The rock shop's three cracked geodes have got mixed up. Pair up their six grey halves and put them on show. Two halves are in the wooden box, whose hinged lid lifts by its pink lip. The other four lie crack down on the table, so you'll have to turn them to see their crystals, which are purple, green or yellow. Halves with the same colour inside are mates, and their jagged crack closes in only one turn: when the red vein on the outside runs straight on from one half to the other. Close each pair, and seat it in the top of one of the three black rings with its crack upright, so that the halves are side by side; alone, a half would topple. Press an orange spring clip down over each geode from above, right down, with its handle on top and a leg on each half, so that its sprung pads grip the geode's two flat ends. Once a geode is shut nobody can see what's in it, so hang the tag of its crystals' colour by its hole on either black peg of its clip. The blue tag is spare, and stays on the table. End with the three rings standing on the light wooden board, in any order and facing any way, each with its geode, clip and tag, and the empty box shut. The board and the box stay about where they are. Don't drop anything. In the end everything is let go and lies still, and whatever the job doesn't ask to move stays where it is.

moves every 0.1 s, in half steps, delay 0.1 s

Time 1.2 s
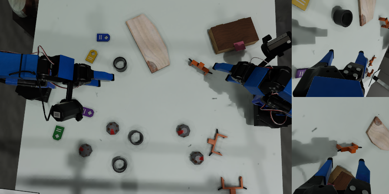C580 R556656293462588529575547454046 L474660288561579497422558477051

R527516532500536502500 L496508500442428507500
R531518529500534500500 L496508500443426509500
R531520531502534502500 L495518470456464506500
R531518531502536502500 L495526442472502499500
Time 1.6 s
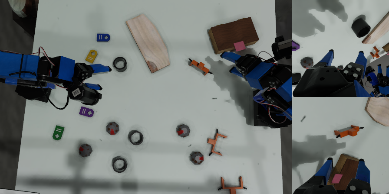C580 R561658300467586540559552438046 L474661286562578492448533421051

R522514518498522500500 L491528463486508503500
R524516520498522500500 L491526463484506503500
R531518529500532502500 L495526440474506500500
R522516516498520500500 L493522465486506505500
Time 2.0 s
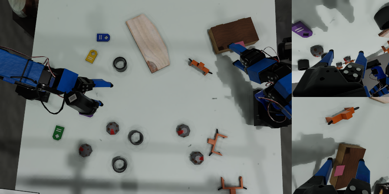C580 R566660307473583549543555428046 L474664275565572475445521419051

R520512516500516500500 L493518472488504505500
R522510526502522502500 L498516460480502502500
R522512524500522502500 L497516462482504504500
R515508513498512500500 L496512482492502505500
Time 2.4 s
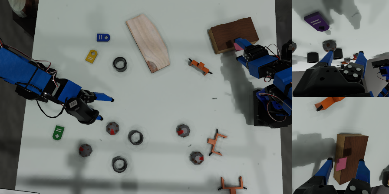C580 R570663311480583553530556423046 L474667266563568463442510419051

R511504511500508498500 L499510484492500505500
R511504513502508500500 L498510480490500503500
R511504513500508500500 L498510482492502503500
R509502511500506500500 L499510484494500505500
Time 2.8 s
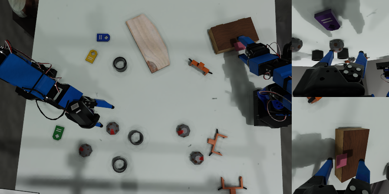C580 R572665313483583554525556421046 L474668262562566458442503419051

R507502509502506500500 L499508486494500505500
R507502509502506500500 L497508488494500503500
R509504509500506500500 L497508488494500503500
R509504509500506500500 L497508488494500505500
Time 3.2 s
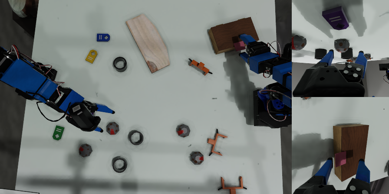C580 R573665314485582555521557421046 L474669259561564454441498419051

R507502505 L499508494
R502500504 L498506500
R502498504 L498504502
R502498504 L498504502
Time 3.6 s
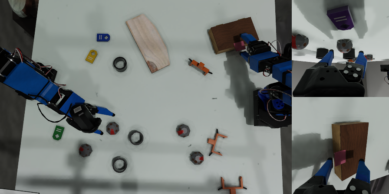C580 R574666315486582555520557420046 L474670257561563452441496419051

L498504502
R502498504 L496504502
L498504502
L498504502
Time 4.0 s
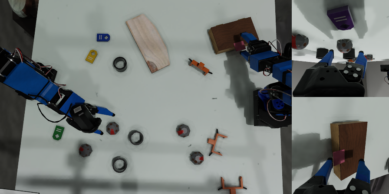C580 R574665316486582556519558421046 L474670257561563452441495419051

L498504502
hold
hold
hold
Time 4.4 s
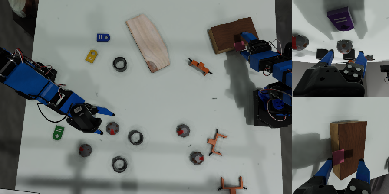C580 R574665316486582556519558421046 L474670257560564452441495419051

hold
L504506504502500498500
L509512507504498498500
L512514501
L517510492
L514506495
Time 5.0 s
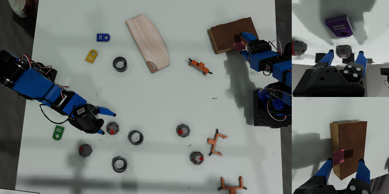C580 R574665316486582556519558421046 L475673257560565453441496419051

L514504495
L514506495
L514506495
L512504495
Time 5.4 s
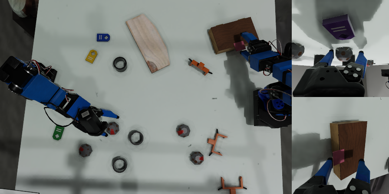C580 R574665316486582556519558421046 L477675256560565453441496419051

L512504495
L512504495
L508500497
L506498499
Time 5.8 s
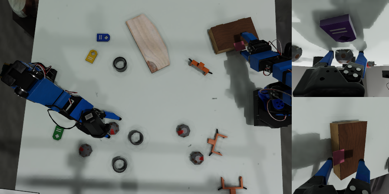C580 R574665316486582556519558421046 L478677255560565453441496419051

L506496501
L504498502
L504498502
L504498500
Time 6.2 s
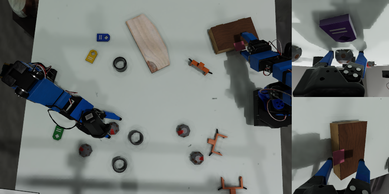C580 R574665316486582556519558421046 L478677255560565453441496419051

hold
hold
hold
hold
L502498504500498500460
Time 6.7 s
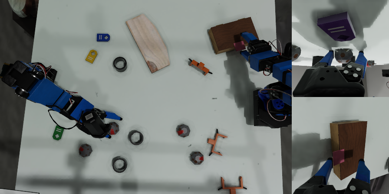C580 R574665316486582556519558420046 L479676255561564453441497419051

L505496506500496500460
L502496502500498500462
L500498500500500500465
L500498500500500500465
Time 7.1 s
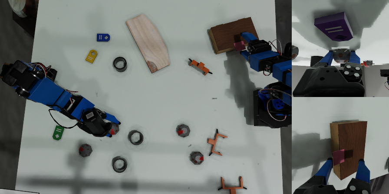C580 R574665316486582556519558420046 L479676255561564454443497418036

L500500500500500500465
R497518492500496500500 L500468500
R497534484500494498500 L500438500
R496528482496494498500 L500454500
R497518490494496499500 L494488505
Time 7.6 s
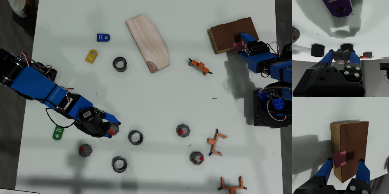C580 R574668316485581557519559422046 L480668255562563454443497418036

R494512505 L494500505500500500490
R493512511 L499494508499500494490
R492510521 L501488514501500490490
R492510521 L503490508524524476490
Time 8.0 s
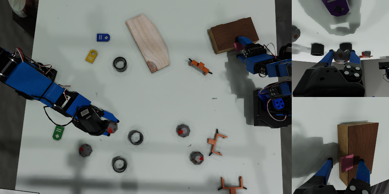C580 R574672316486583554520556420046 L479667257563563455443498418036

R492510521 L500498502549548465490
R495494509 L498502500555552463490
R497476494500496498500 L498502500555552465490
R498460498 L498502502557550465490
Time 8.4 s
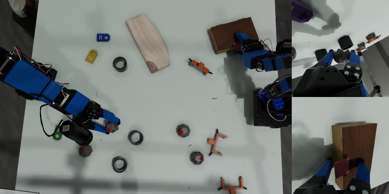C580 R573672319486583554520556420046 L480665257566561455426542448036

R496452504504498502500 L498504502557550465490
R493446513506498501500 L498504502557550467490
R491442517506498501500 L500502502557548467490
R488442527506498501500 L498502502557550467490
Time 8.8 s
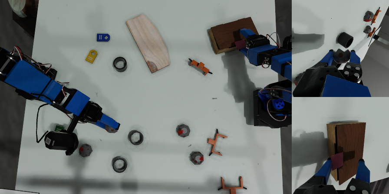C580 R573664318487585551521553418046 L481665258566562458433575504036

R487446533506498501500 L498504502557550467490
R484450540 L498504502557550467490
R484456544 L498504500557550467490
R482468546 L498502500557550467490
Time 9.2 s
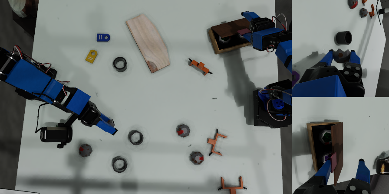C580 R571653326486583554521556420046 L481664258568562460467574559036

R482474548 L500500502557550467490
R481482552500496500500 L506482518535524467490
R479490554 L509464535509500467490
R484500540 L510456539505492463490
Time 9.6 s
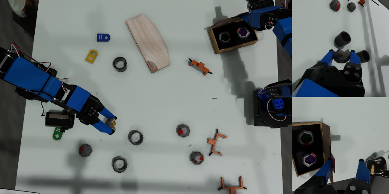C580 R568648337486583554521556420046 L482662260574557464501553585036

R486504527 L511458537507492463490
R489504513 L508476521504496480490
R494502503 L506480518505496484490
R496500498 L506472524508494477490
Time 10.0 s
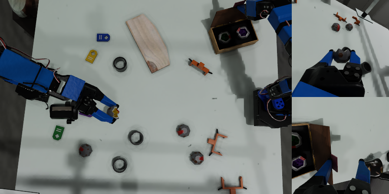C580 R566648342485583554521556420046 L484654267586541469508548587036

R496500498 L506474524506494479490
R496500498 L503486512503496490490
R494500499 L503490510503498492490
R496500498 L503486512505496488490
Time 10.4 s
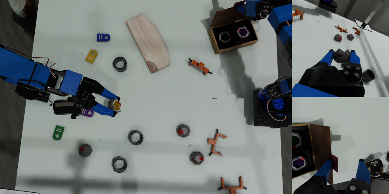C580 R566648342485583554521556420046 L485650270591532474510543590036

L503486512505496488490
L503486510503496490490
L503488508503496490490
L503488508503498490490
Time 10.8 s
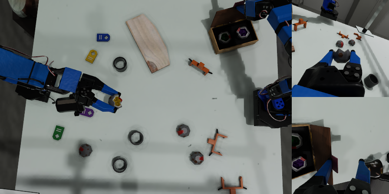C580 R566648342485583554522556420046 L485647273594525478511540591036

L503490510503496492490
L501492506503498494490
L500496502
hold
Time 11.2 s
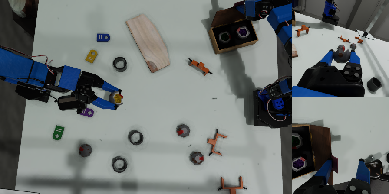C580 R566648342485583554522556420046 L486646274596522480511537592036

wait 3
R505476484
R509450467
R511470465501508506500
R511506465497518510500
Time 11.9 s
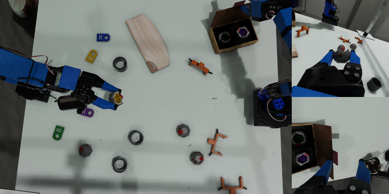C580 R567643338485583554521556420046 L486646274596521480511537592036

R514528453489524515500
R515530442489526515500
R510522459491518509500
R511520461493518509500
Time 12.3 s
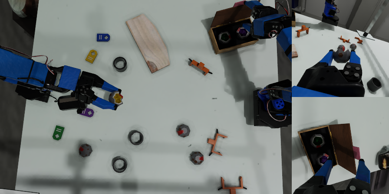C580 R570648328486586550504551414046 L486646274596521480511537592036

R512524455491522511500
R512524459493518509500
R509518469495514507500
R508514473495514507500
